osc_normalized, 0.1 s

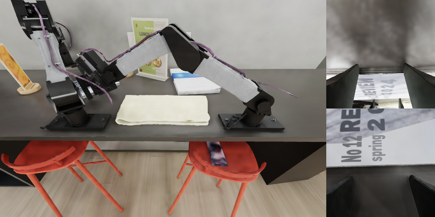R 194 327 19, 61 63 -47, 72 -70 0, 87. L 353 523 12, -8 -10 -99, 72 -69 1, 68. Camera -328 2 343, 77 1 -64, 1 -100 0

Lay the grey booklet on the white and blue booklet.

[-0.001, 0.003, 0.001, 0.000, 0.000, 0.000, -1.00, -0.027, -0.033, -0.003, -0.012, 0.011, -0.020, -0.57]
